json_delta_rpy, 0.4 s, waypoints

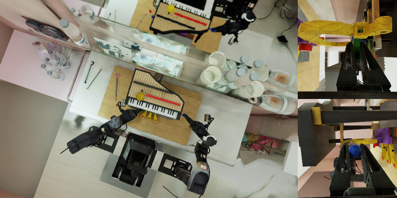R 372 -164 239, 44 90 0, 0 -1 -100, 16. L 331 73 234, 75 -66 1, -1 1 100, 8. Camera 329 46 1296, 6 2 -100, 36 -93 0

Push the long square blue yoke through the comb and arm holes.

{"right": {"position": {"x": -0.7, "y": 11.9, "z": 0.0}, "rotation": {"roll": 0.0, "pitch": -0.3, "yaw": 0.2}, "grip": 0.00}, "left": {"grip": 0.00}}
